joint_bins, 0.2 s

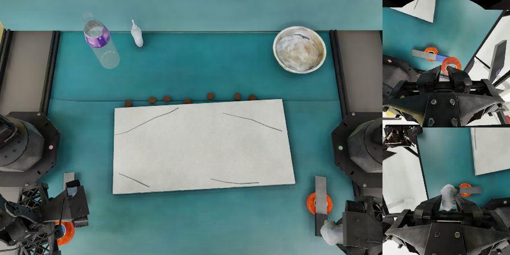R joints 69 -18 49 -21 53 88, -208 -320 112, -1 33 -94, 99 -13 -6, 35. L joints -49 -15 47 0 55 -69, -184 313 101, -4 -2 -100, -94 -34 4, 16. Camera -172 3 792, 29 1 -96, 0 -100 -1

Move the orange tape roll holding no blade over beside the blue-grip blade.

150 139 118 125 131 142 0 104 133 123 129 128 118 0
